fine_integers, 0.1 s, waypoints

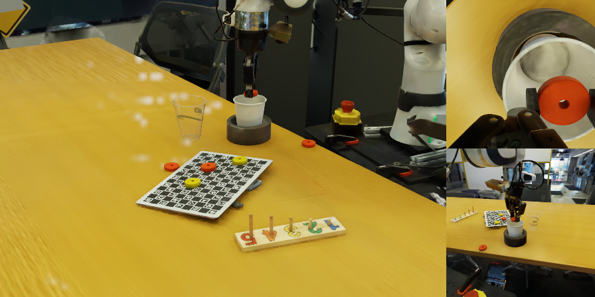R 439 -155 132, 0 0 -100, 51 86 0, 37. Camera 1057 1198 614, -34 -85 -40, -93 37 0
43940,-15471,13153,8271,30277,67,3722

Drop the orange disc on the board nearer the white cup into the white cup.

44000,-15378,12980,8320,30335,-23,23
